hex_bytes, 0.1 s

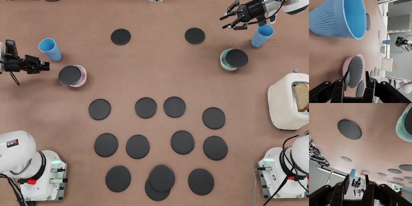R 313 831 723, -84 54 -7, 26 29 -92, 39. L -540 928 551, 90 41 13, 41 -91 4, 40. Camera 1032, -1 93 36, 100 2 0

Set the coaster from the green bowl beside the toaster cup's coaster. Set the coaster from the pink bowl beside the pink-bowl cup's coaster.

81A85D7C07F37F08AA8D87E97B88327F27E680A8C4
